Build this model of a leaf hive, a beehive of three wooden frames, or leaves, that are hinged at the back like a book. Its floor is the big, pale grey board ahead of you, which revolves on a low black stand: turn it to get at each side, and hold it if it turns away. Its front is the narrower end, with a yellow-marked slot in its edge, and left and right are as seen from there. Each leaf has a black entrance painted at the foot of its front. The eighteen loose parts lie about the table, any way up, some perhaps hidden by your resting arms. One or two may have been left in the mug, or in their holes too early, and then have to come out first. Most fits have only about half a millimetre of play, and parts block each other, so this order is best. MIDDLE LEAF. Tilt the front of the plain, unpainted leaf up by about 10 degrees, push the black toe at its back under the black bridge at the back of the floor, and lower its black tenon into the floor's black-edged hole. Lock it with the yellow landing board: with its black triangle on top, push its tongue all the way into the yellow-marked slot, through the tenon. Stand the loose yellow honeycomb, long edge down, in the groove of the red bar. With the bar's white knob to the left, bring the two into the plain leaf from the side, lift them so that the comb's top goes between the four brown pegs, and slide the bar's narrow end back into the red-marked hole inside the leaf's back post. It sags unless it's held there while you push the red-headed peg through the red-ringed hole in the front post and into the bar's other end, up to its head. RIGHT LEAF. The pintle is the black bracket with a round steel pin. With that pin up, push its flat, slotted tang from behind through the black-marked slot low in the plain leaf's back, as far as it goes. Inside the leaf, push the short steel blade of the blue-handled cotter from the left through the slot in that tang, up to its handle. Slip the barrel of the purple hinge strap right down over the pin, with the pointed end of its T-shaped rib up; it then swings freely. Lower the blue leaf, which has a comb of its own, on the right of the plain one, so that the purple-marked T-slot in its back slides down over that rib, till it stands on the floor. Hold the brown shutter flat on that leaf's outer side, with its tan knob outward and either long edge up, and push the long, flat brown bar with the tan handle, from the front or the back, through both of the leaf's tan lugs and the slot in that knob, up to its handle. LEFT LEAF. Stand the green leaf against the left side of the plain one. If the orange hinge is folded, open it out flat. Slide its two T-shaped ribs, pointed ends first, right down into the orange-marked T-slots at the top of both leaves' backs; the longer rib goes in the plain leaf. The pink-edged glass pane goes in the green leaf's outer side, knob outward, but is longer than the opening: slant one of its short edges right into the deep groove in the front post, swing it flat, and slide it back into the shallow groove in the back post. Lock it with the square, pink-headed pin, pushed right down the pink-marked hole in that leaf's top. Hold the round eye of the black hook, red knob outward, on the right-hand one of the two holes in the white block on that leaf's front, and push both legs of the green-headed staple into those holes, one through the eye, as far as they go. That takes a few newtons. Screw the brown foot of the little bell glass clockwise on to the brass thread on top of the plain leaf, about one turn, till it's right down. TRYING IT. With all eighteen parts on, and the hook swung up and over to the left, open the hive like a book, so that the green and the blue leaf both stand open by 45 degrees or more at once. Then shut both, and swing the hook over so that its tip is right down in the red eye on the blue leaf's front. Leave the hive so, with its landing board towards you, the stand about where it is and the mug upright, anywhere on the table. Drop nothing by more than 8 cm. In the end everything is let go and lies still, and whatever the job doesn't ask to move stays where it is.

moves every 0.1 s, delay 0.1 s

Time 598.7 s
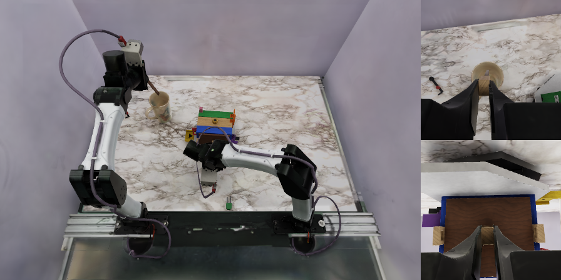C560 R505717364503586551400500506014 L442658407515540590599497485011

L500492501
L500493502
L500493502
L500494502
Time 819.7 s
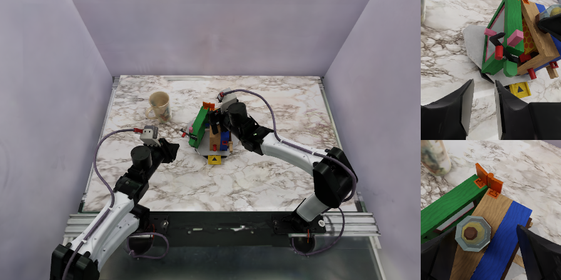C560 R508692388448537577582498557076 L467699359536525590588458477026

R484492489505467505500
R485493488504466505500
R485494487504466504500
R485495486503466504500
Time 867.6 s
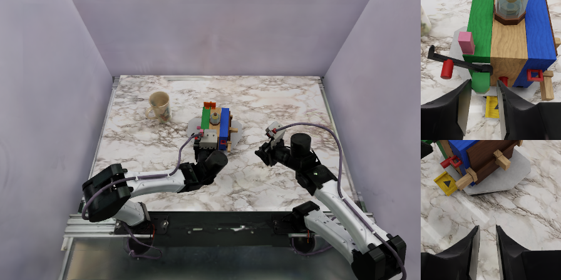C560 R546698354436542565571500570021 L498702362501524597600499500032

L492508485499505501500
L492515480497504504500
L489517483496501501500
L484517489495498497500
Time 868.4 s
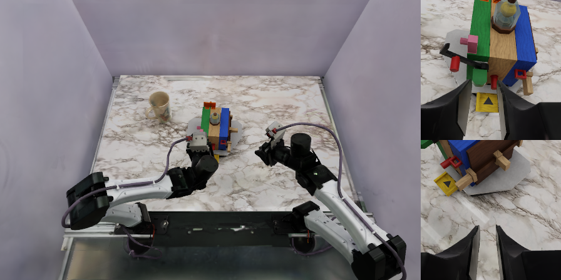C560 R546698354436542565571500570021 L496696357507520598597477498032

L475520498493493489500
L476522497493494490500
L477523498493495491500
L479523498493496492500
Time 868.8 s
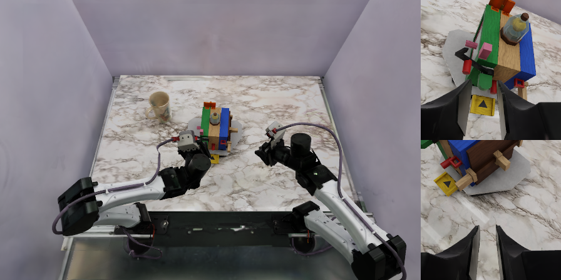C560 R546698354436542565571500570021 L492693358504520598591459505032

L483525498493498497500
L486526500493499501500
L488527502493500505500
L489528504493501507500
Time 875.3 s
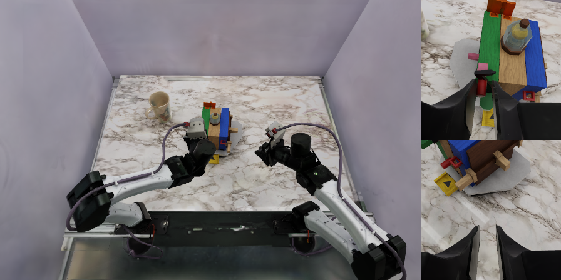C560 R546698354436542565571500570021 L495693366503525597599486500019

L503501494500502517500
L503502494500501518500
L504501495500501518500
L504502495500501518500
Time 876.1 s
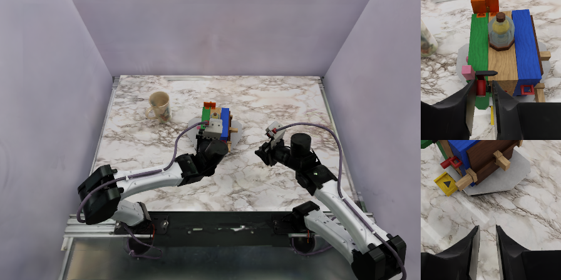C560 R546698354436542565571500570021 L500692366503525597599512494019

L501503495501502517500
L502502495501502517500
L502501495501502517500
L503501495501502517500
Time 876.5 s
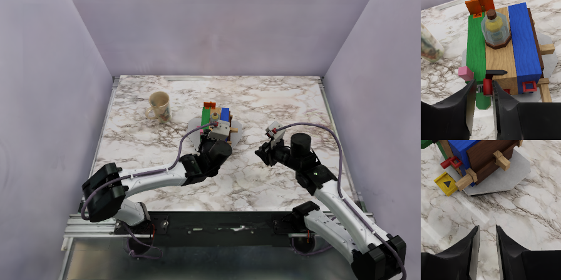C560 R546698354436542565571500570021 L501693366503526597596526490019

L503502495501501517500
L503503495501501517500
L503504494501502517500
L503504494501502517500
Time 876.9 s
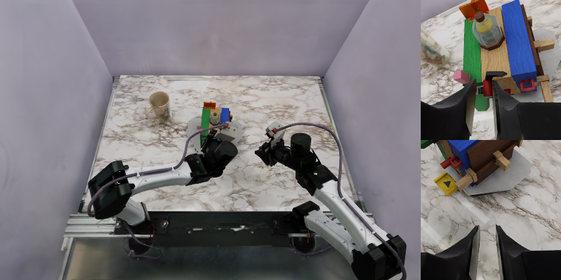C560 R546698354436542565571500570021 L504693366503526597592538487019

L503504494501502517500
L504504495501501516500
L504504495502501516500
L503505495502502516500
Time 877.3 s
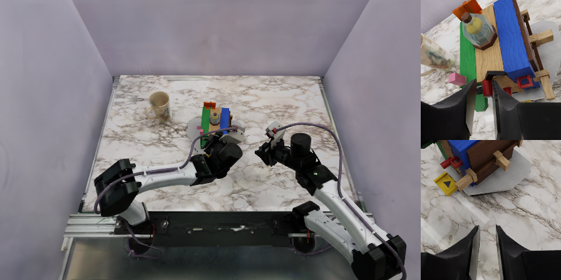C560 R546698354436542565571500570021 L506695366503526597585550484019

L503505494502502516500
L503503495502502514500
L503502495502501513500
L503501495502501511500
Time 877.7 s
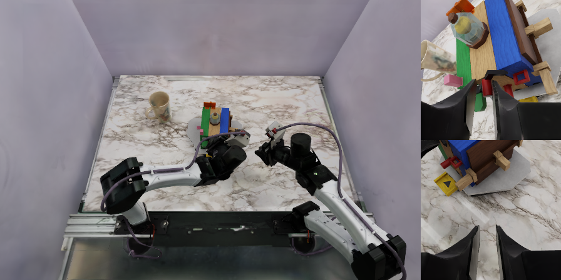C560 R546698354436542565571500570021 L507698365503527596576562481019

L503500495503500510500
L502501495503501510500
L503501495503501510500
L503501496502501510500
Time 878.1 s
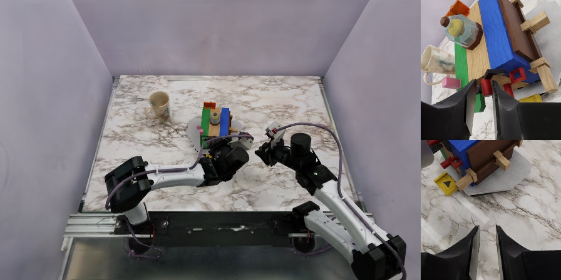C560 R546698354436542565571500570021 L508699365503526596570569479019

L502502495502500510500
L502502495502500510500
L502502495503500510500
L501501495502500508500
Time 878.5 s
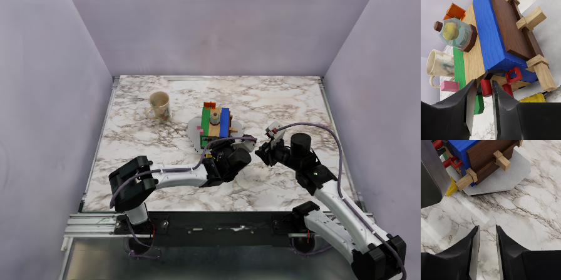C560 R546698354436542565571500570021 L509700365502527596563575478019

L500499495503499505500
L499497495502499502500
L499496495
L499497495
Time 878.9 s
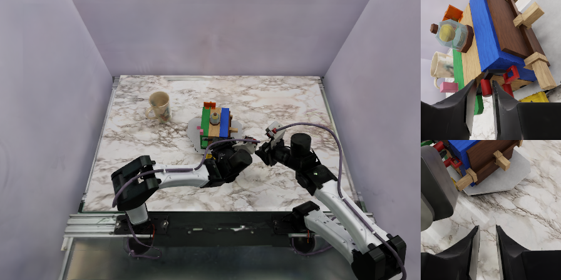C560 R546698354436542565571500570021 L510701365502527596559577477019

L499497495
L499497495
L499498497
L498499499
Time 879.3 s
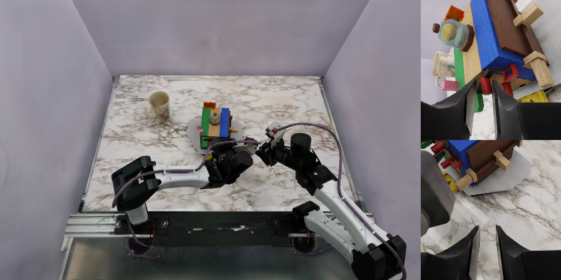C560 R546698354436542565571500570021 L510700364502525597559578479019

L498499500
hold
hold
hold
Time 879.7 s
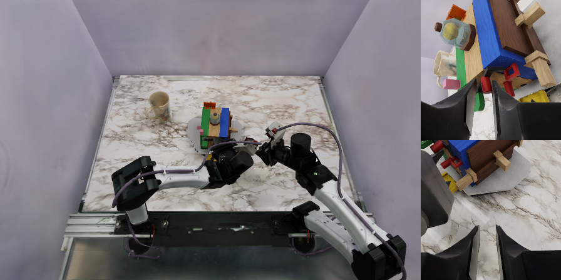C560 R546698354436542565571500570021 L510700364501525597559578480019

L500501500500500501500
L500502500500501503500
L500503500500501504500
L501504500500502506500
L501505500500502507500
L502507500500502508500
L503508500500502508500
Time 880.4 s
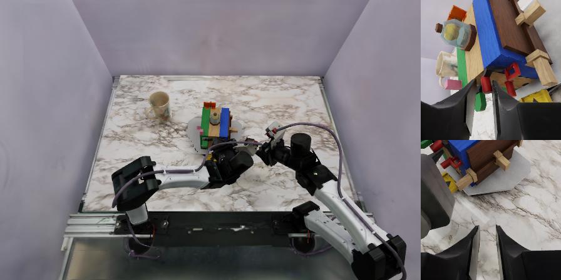C560 R546698354436542565571500570021 L509700364501525597556580479019

L503510499500502508500
L503508499500502506500
L503506499501501504500
L502505500
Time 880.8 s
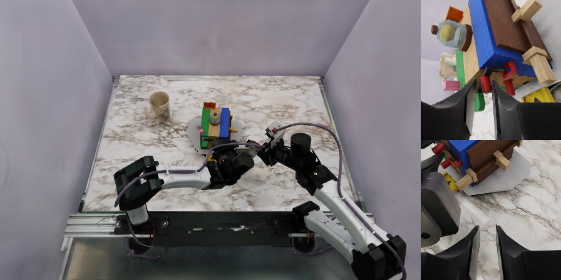C560 R546698354436542565571500570021 L510701364501525597552583478019

L502505500
L501506500
L501506500
L501506499
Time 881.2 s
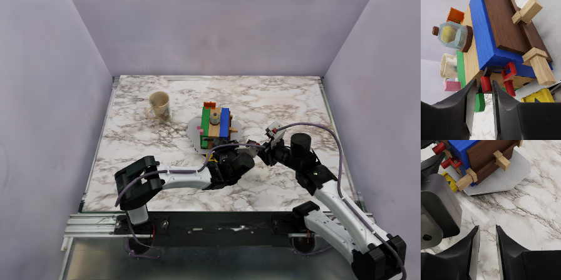C560 R546698354436542565571500570021 L510701364500524597551583479019

L500505499
L499503499
L498503499
L498503499
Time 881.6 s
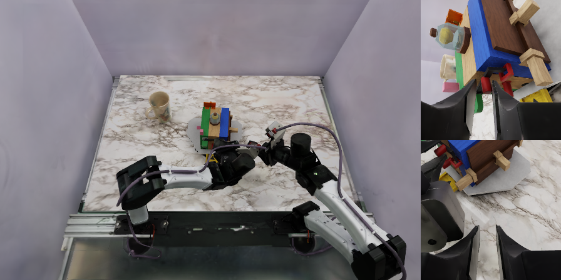C560 R546698354436542565571500570021 L511701364501524597551584479019

L498503499
L498502500
hold
hold
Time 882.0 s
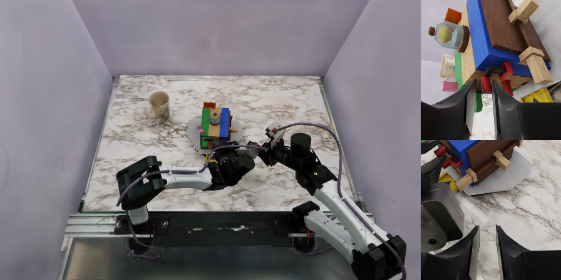C560 R546698354436542565571500570021 L510702364501524597550584479019

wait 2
L500500497
L499501494
L499501491
L499501489
L499500486
L499499484
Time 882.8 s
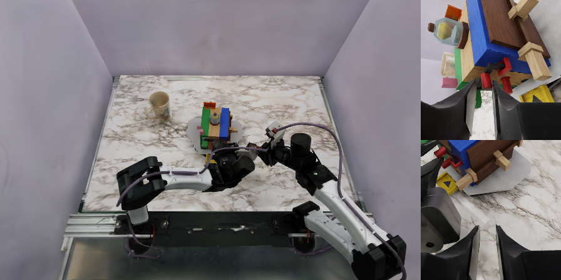C560 R546698354436542565571500570021 L510703362499523597550585480019

L499499485
L496496488
L493493490
L493491490500498497500
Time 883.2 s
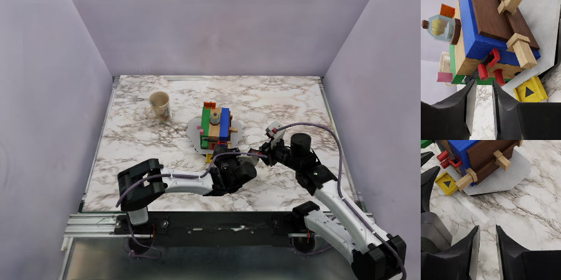C560 R546698354436542565571500570021 L511705358501525597547585477019

L493490489500499497500
L494489490500499497500
L494489493501498496500
L494490496501498497500
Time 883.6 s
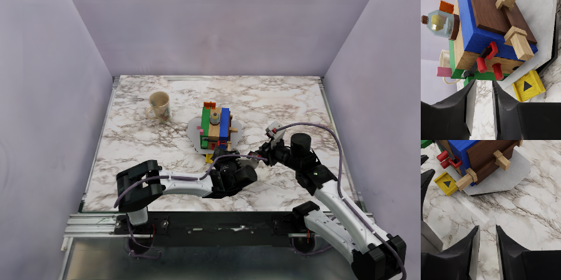C560 R546698354436542565571500570021 L511704355502526597547585477019

L495490498501498497500
L495490499501498497500
L495490499501498497500
L496490499501498496500
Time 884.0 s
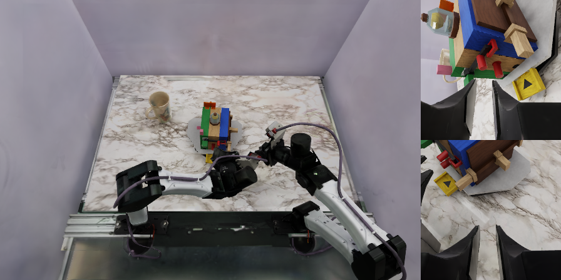C560 R546698354436542565571500570021 L510704355501526597547585477019

L497490499501499496500
L498492499501499497500
L500496500
hold
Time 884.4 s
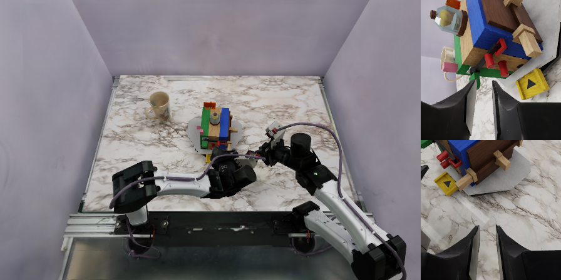C560 R546698354436542565571500570021 L509701355501524597550584479019

hold
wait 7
R508495497497505499500 L492495496496498495500
R517489495495510498500 L482490492493497490500
R525485493492514496539 L470483488490494484500
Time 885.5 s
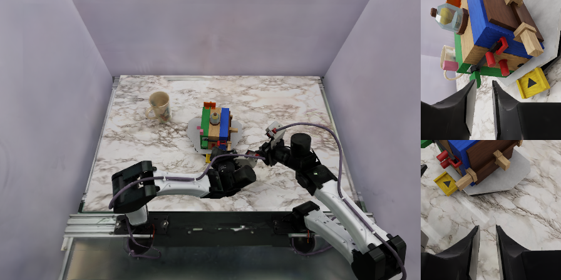C560 R547697354438543565572500569021 L507702354499526597551583478019

R530484491491516496539 L463476486488493478500
R525493492491514496528 L471481489489495481500
R527501491489514495500 L468487491488495482540
R528504490487514495500 L465493491486495483540
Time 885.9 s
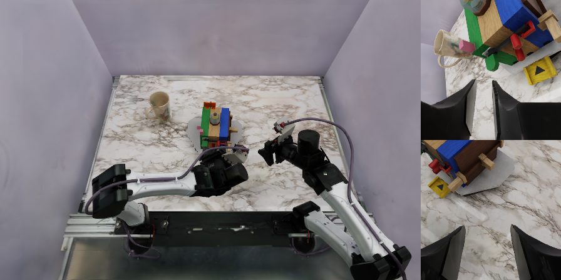C560 R553690353446545571580500560060 L499694350500532595567570476030

R525501492489512496500 L468497493487495486529
R526498493490513496500 L463495494487494484500
R526500492490512496500 L460497493486494484500
R524501492490511496500 L464500493487495487500
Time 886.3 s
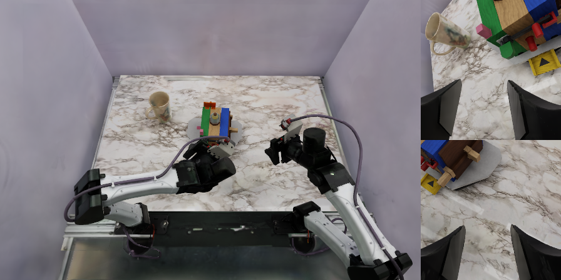C560 R559687352455551574586501552060 L489690349501541591579556474059

R526501493490512496500 L460500493487495486500
R526501493490512496500 L459503492486496486500
R524502493490511496500 L460506493486497488500
R525501493490511496500 L457507493486497488500
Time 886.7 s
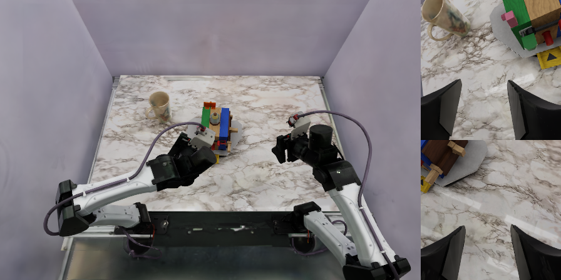C560 R566685352464555575591501542060 L476685349502547588589540477059

R525501493490510496500 L459508493485498488500
R525501493491510496500 L461510493485499489500
R525501493491510496500 L461510494485500488500
R524502493491509496500 L465510494486503489500
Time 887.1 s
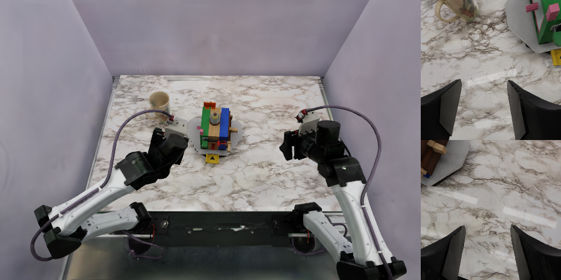C560 R573683352473560575595501533060 L461682349501554584596524483059

R524501493491508496500 L469510494486504489500
R518503494493506496500 L484510494489507492500
R510504493494503497500 L492509494490510493500
R504505492495500498500 L496506496492511493500
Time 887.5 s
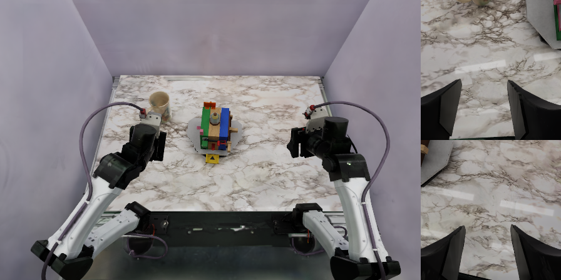C560 R578682352480564575597501525060 L449683348501561579598514488059

R503504493496500498500 L494502498494509492500
R502503494497500498500 L493498499496507493500
R501503494497500499500 L499495499498508493500
R502503495 L502493499500509494500
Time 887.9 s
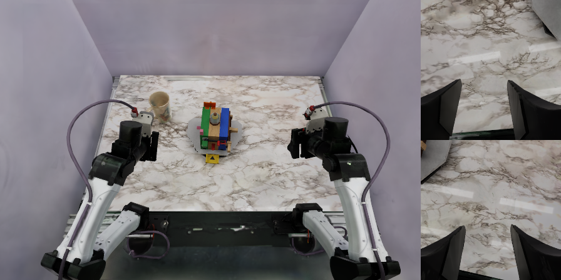C560 R579683351481565573597501525060 L444686348504567575599508488059

R502502497 L501492501500508494500
R502501498 L501493501500507494500
L500492501501506494500
L502493502501506495500
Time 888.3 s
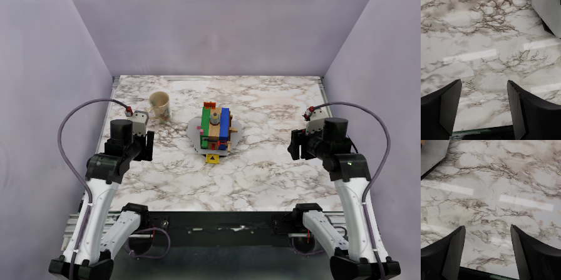C560 R579683350481566572597500525060 L441685347506567574599504487059

L504494502501507496500
L507494502501507497500
L507493502502506497500
L507493502502506497500
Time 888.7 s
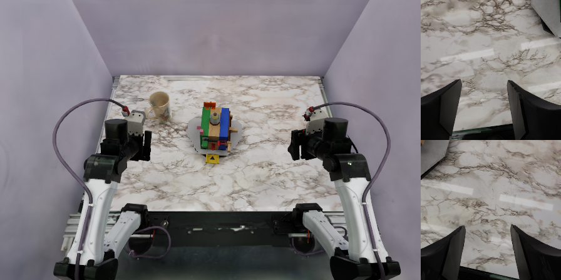C560 R579683350481567572597500525060 L441685347508568573599503486059

L506493503502505497500
L505494503502504498500
L504496502501503499500
L503498501
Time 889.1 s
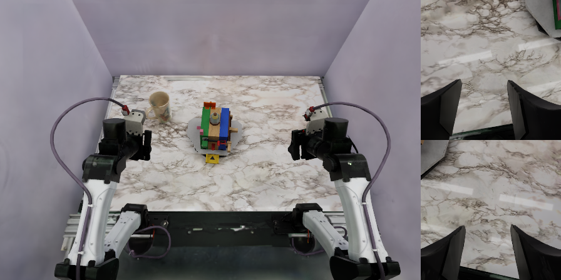C560 R579683350481567572597500525060 L442683347512566574598502483059

L502499501
hold
hold
hold
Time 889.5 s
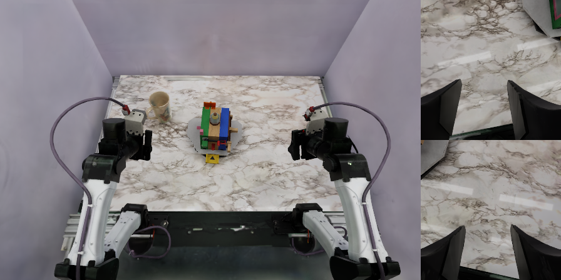C560 R579683350481567572597500525060 L442683347513566574598501482059

L505493504505504502500
L511487508509509505500
L521488518513510506500
L529492529516508506500
L527496533516504505500
L527506532515498503500
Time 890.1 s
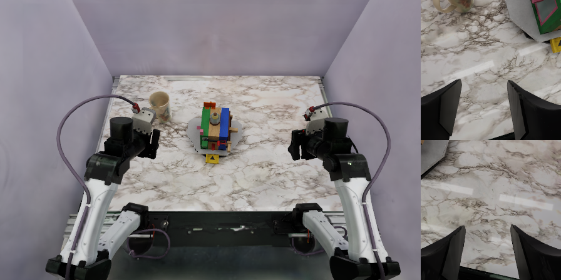C560 R579683350481567572597500525060 L452679352522557579594509467059

L527513531514494500500
L532515530514492497500
L522509524511491496500
L523507519512490493460
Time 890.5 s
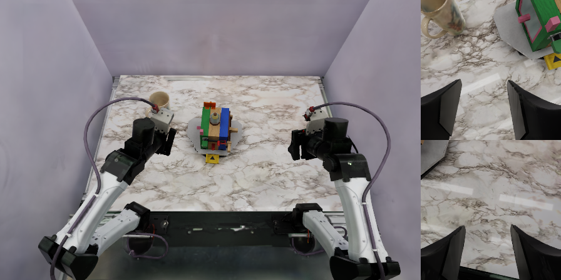C560 R579683350481567572597500525060 L463685359523551583593513466059

L526505514514490491460
L536510510514491489460
L526510508511492491479
L524509505511490489484
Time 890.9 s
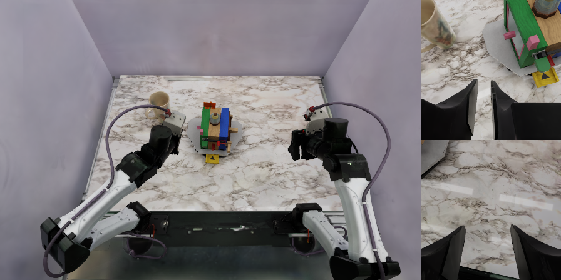C560 R579683350481567572597500525060 L474687361525541587594511467003

L524508500511489486500
L533512494512491484500
L525511495509492487500
L519510492509490485500
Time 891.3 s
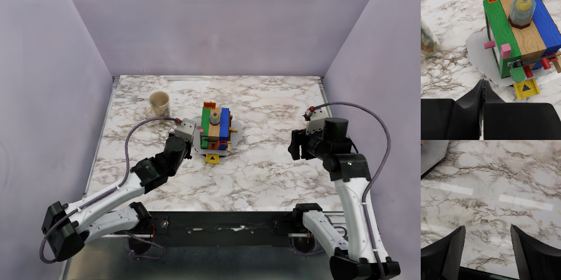C560 R579683350481566572597500525060 L485691359528532591595505469000

L518507488509490482500
L518508484508491482500
L515513484506492484500
L508512488505491485500
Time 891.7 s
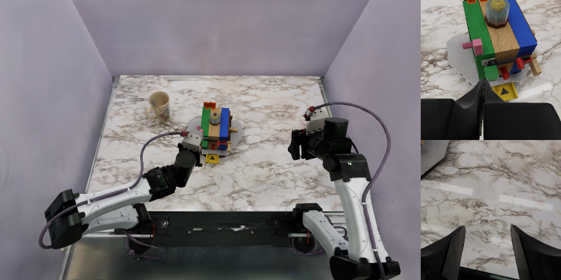C560 R579683350481566572597500525060 L493693354530522593596495471000

L502510492503491488500
L499514497500492493500
L496515503498492497500
L495519504497493500500
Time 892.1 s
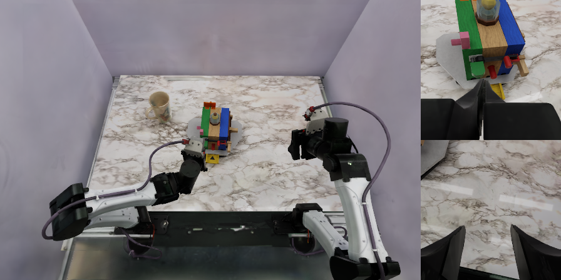C560 R579683350481566572597500525060 L496695352528518594596488474000

L495519504496494502500
L494515504497495501500
L494513504497495501500
L495512503497495501500
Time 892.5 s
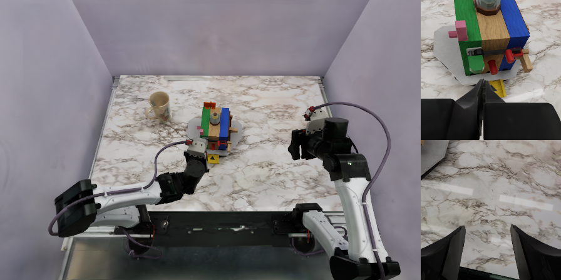C560 R579683350481566572597500525060 L497700353526522594596490475000

L495512504497495502500
L496510504497496502500
L495506504498496501500
L494503503499496500500
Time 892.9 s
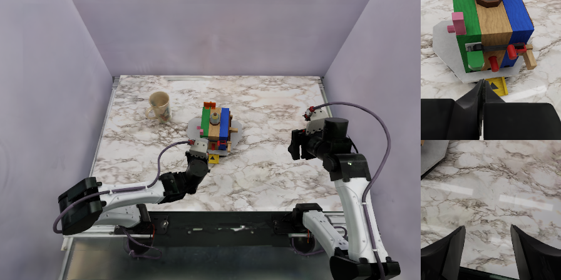C560 R579683350481566572597500525060 L497703353525525594597492477000

L495502502499497500500
L495502501499497500500
L495502501499497500500
L495502501499497500500
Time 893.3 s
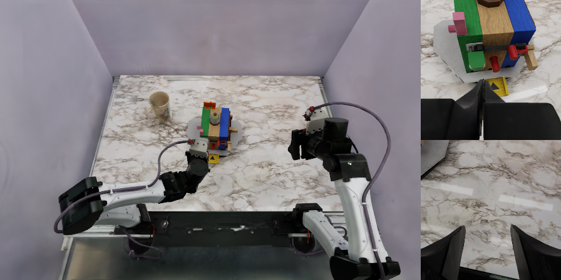C560 R579683350481566572597500525060 L497703353524526594597491477000

L495501501
L496500501
L497499501
L498498501
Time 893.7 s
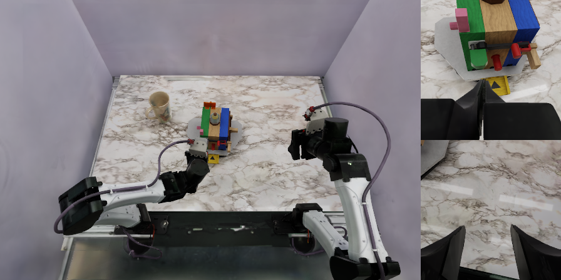C560 R579683350481566572597500525060 L496704354523527594597491479000

L499498501
hold
hold
hold
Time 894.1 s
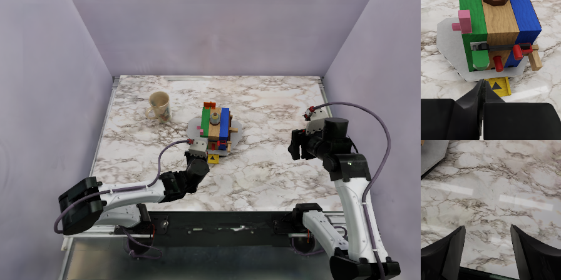C560 R579683350481566572597500525060 L496703354522526594598491480000

hold
L500500503
L500500506
L500500506
L503500507
L506499507
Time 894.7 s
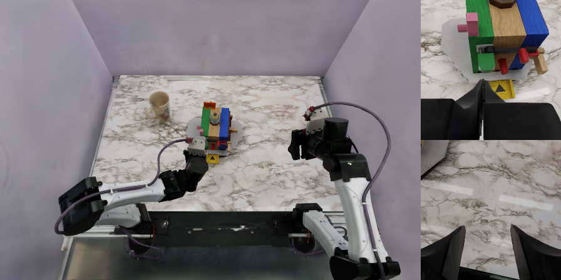C560 R579683350481566572597500525060 L494704356519526595598492483000

L507499506501503499500
L508498504501504499500
L508498502501505499500
L508498502501505499500
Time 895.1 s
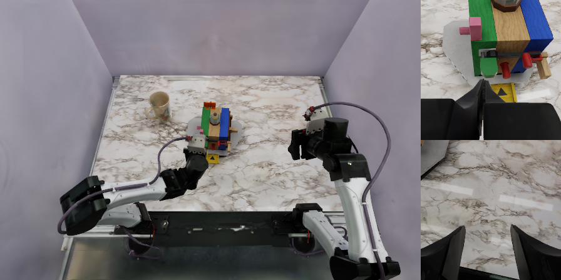C560 R579683350481566572597500525060 L494704357518526595598491483000

L507499502501504500500
L507500502500504500500
L507500502500504500500
L507500502500504500500
